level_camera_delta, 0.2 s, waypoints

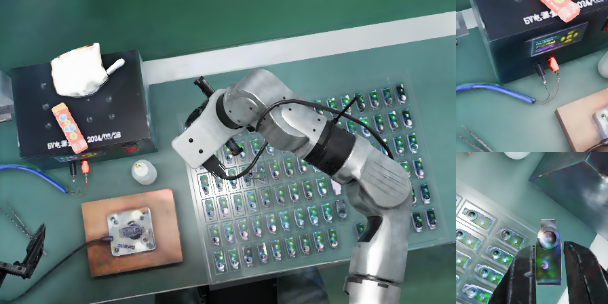R -49 942 180, -51 86 -7, -64 -33 69, 12. L -290 876 37, 21 59 78, 97 -5 -22, 82. Camera 1101, 0 99 15, 100 0 0

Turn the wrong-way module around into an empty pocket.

R525526449491471492488
